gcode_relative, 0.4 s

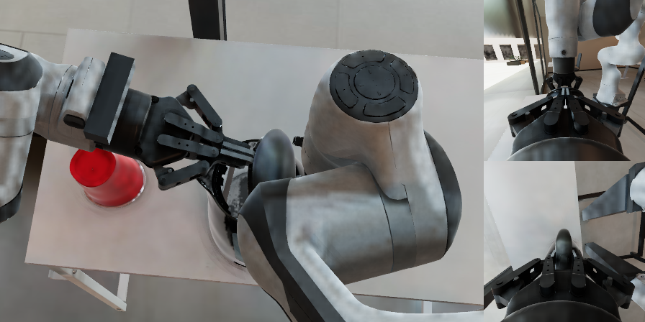R 366 -91 206, 0 -1 -100, -99 15 0, 31. L 384 23 288, -18 -98 -13, -98 18 -3, 1. Camera 133 -3 1019, 32 3 -95, 8 -100 0

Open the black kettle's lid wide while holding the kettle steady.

T1 G91 G1 X-0.4 Y-0.5 Z0.8 A0.0 B0.0 C0.0 S23.9
T2 G91 G1 X3.7 Y23.4 Z2.8 A0.0 B-0.2 C-0.3 S0.4
